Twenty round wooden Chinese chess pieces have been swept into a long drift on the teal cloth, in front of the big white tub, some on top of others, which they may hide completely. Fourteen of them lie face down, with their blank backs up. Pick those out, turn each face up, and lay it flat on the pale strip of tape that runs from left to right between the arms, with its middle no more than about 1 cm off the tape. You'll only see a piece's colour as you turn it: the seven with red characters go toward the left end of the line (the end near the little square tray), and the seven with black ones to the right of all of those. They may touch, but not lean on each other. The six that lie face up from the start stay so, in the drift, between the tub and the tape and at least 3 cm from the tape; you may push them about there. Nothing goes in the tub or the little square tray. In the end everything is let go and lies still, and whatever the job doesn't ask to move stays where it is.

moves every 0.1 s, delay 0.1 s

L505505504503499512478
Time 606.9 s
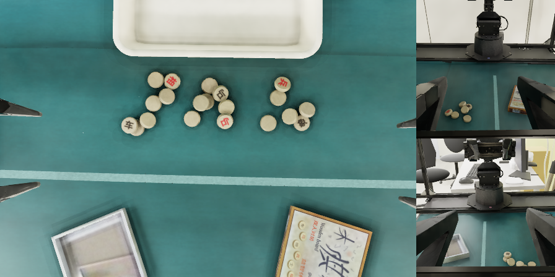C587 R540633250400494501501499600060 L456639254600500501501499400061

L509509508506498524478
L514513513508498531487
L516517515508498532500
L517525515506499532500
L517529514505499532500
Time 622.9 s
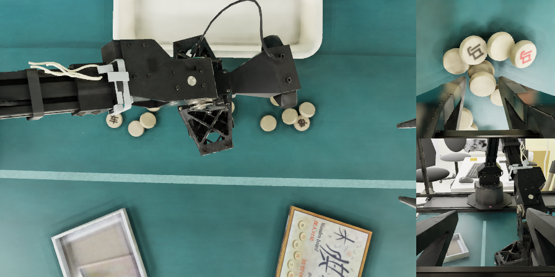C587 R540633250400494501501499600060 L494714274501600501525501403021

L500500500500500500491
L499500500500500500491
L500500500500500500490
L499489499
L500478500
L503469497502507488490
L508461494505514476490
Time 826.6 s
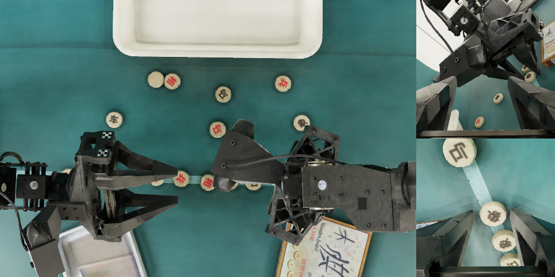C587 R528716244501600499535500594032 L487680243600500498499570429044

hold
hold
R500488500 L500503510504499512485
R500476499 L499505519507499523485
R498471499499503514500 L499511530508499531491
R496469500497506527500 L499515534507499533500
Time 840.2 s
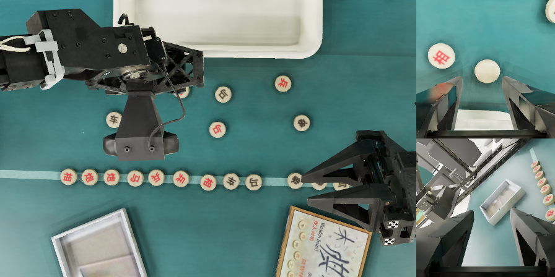C587 R526681243400501492495569572032 L476712281501600502400501498038

L498500498
L500498498
L500499498
L500502498
L501505498
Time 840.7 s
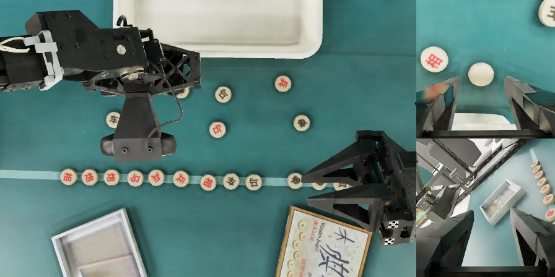C587 R526681243400501492495569572032 L476713281500600502400500498038

L501507499
L501508499
L500509499499500501500
L499509499
L500506499
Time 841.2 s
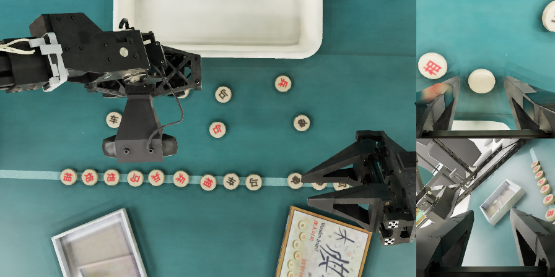C587 R526681243400501492495569572032 L476716281499600501400499497038

L500503500
hold
hold
L500502499
hold
hold
L501502500
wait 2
L501502500500500500473
L501502500500500500473
L500502499500500500483
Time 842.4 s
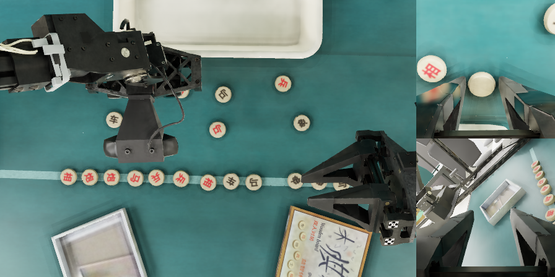C587 R526681243400501492495569572032 L476716281500600501400500497021

L500502500500501500490
L500502499500501501491
L500502499500500500491
L500490500
L500480499
L504471495502494489490
L512463492505488476490
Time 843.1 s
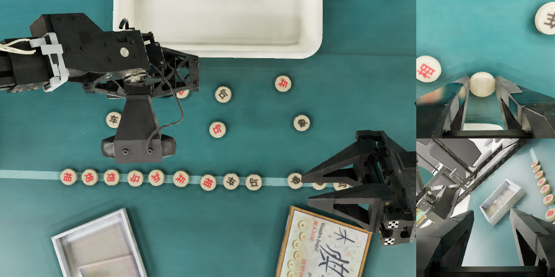C587 R526681243400501492495569572032 L475713280501600502400501495021

L516463485505486468490
L518465479503487465490
L519467476500489465490
L520468474498489464490
L521470472495490464490
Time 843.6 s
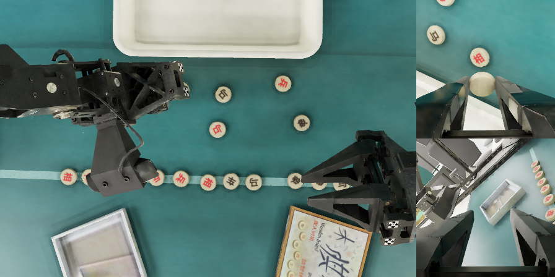C587 R526681243400501492495569572032 L482699272547588509416548475021

L521471470493492464490
L522472468489494465490
L522472469487495465490
L521474467486498465490
L520478468485498466490
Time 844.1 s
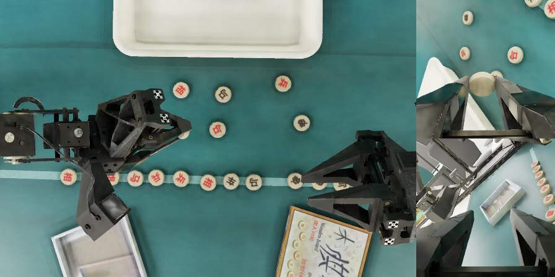C587 R526681243400501492495569572032 L491688258585553503453578458021

R477499500500503500513 L519482468482497467490
R453499501500506500513 L518484470481496467490
R446498499500506500508 L515486475483497472490
R451498499501505500500 L511489479484499476490
R463498500501504501500 L509491487488499482490
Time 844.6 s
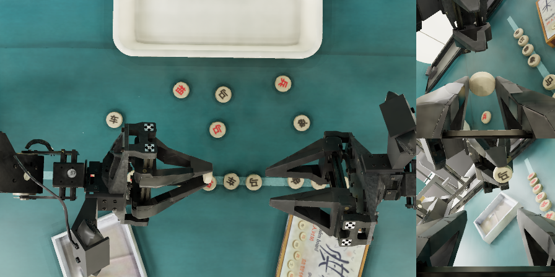C587 R511681244400502499500570572044 L497682245599512498489576436021

R472498499500503501500 L508492491491499486490
R480498498 L506493494495500491490
R484498497 L505494497497500495490
R486497497 L503495499498500497490
R488497498 L503495499
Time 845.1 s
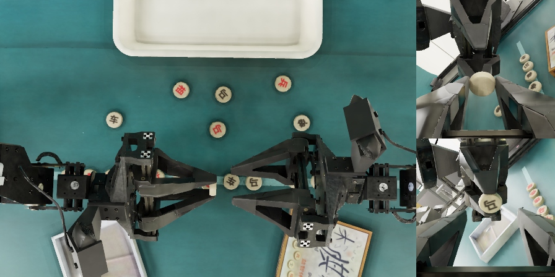C587 R503681244400502501502570572044 L499681243600502498497572430021

R488497499 L503495499
R487497498 L503496499
R486496500 L502496499
R486497500 L501498499
R490497500 L501499499
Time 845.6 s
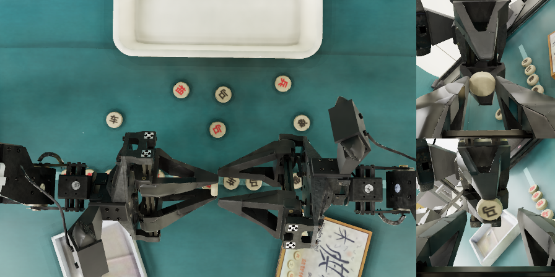C587 R499681243400502501502570571044 L499680243600500498499571429021

R493496501
R495496501
R495496501
R496496500
R496495501
R497497500
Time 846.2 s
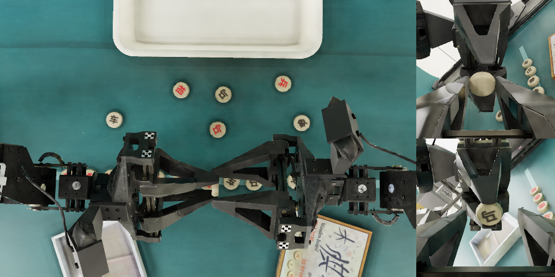C587 R498681243400501501502570572044 L499680243600499498499571429021

R498497500
hold
hold
hold
R500499499500500500466
R500500500500500500466
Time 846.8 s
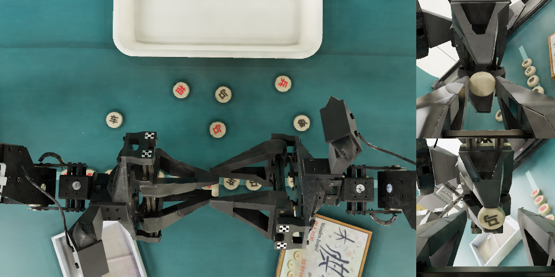C587 R497681243400501501502569572032 L499680243600500498499571429021

R500499500500500500479
R500499500500500500490
R500499499500500500490
R500500500500500500490
L500500500500500500515
L500499500500500500515
